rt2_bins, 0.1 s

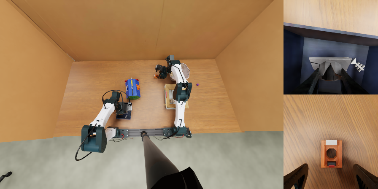R 533 -154 59, 17 43 -89, 94 -34 1, 67. L 190 175 48, -1 -32 -95, -100 -3 2, 28. Camera 19 35 896, 35 -1 -94, -2 -100 0

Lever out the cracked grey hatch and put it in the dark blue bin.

0 128 128 126 128 128 128 69 128 128 128 128 128 128 255
